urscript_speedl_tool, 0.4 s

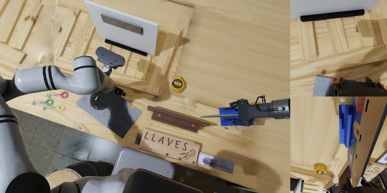R 292 653 88, -64 77 1, 3 4 -100, 33. L -124 759 203, 7 99 13, 89 0 -46, 64. Camera 794, 0 97 22, 100 0 0

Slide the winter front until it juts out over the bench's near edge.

speedl(in_tool([0.000, 0.000, 0.000, 0.00, 0.00, 0.00]), a=5) # right
rq_move(121) # right
speedl(in_tool([0.003, 0.036, 0.000, -0.02, 0.02, 0.20]), a=5) # left
rq_move(0) # left
